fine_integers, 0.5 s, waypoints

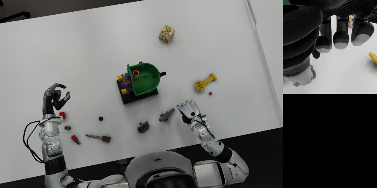R 215 -157 63, 1 0 -100, -97 -25 -1, 25, tips -8 -79 132, -9 -117 132, 2 -77 89, 16 -82 84, 33 -86 75. L 358 283 204, 52 -75 -41, 85 49 17, 17, tips -4 81 132, -6 111 131, 3 80 84, 18 83 80, 32 84 73. Camera 136 38 864, 24 -4 -97, -17 -99 0
21475,-15679,6346,-24783,19240,-79,2528,-814,-7922,13240,-934,-11742,13214,234,-7737,8903,1617,-8159,8382,3290,-8646,7485,35789,28311,20419,11087,16941,-5027,1679,-423,8059,13185,-613,11101,13095,343,7958,8388,1782,8302,8019,3199,8376,7344

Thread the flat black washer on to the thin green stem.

16823,-19313,3187,-26564,20029,-4771,2277,-814,-7923,13240,-934,-11743,13214,234,-7737,8902,1615,-8160,8371,3290,-8646,7485,35782,28339,20389,11085,16951,-5026,2156,-418,8081,13175,-610,11080,13088,343,7958,8387,1781,8303,8013,3199,8376,7344
